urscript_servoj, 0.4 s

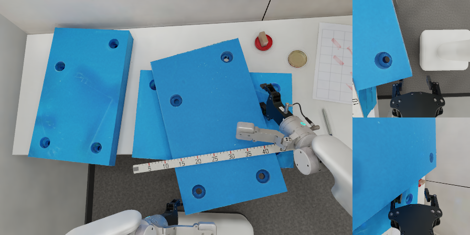R joints 83 37 -113 -69 21 11 8, 667 -181 145, 73 28 -63, 65 4 76, 61. L joints -93 44 116 -115 -57 46 -23, 313 78 121, 0 -29 -96, -100 -2 1, 62. Camera 460 4 894, 19 11 -98, 0 -99 -11
servoj([1.4425, 0.6452, -1.9743, -1.2044, 0.3752, 0.1971, 0.1478]) # right
rq_move(34) # right
servoj([-1.6198, 0.7648, 2.0329, -2.0019, -0.9978, 0.8086, -0.4091]) # left
rq_move(30) # left

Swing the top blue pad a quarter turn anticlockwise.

servoj([1.4566, 0.5855, -2.0201, -1.1354, 0.2729, 0.0938, 0.1517]) # right
rq_move(31) # right
servoj([-1.5283, 0.6808, 1.9280, -2.0230, -1.1475, 0.8819, -0.2316]) # left
rq_move(31) # left
